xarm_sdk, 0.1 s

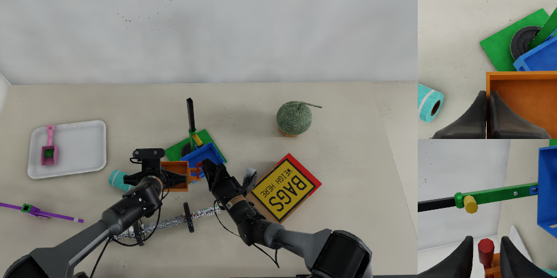R 322 -12 187, 84 50 -23, -26 -1 -97, 24. L 315 127 170, 57 -1 -82, 0 -100 1, 3. Camera -2 -7 1046, 43 -1 -90, -2 -100 0
right.set_servo_cartesian([321.6, -11.8, 187.2, -103.2, 6.7, -60.8])
right.set_gripper_position(196)
left.set_servo_cartesian([314.8, 127.2, 170.2, 179.6, -34.9, 0.0])
left.set_gripper_position(23)

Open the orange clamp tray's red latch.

right.set_servo_cartesian([327.1, -9.9, 185.1, -103.7, 7.1, -61.1])
left.set_servo_cartesian([314.9, 127.2, 170.3, 179.6, -34.9, -0.1])
left.set_gripper_position(0)
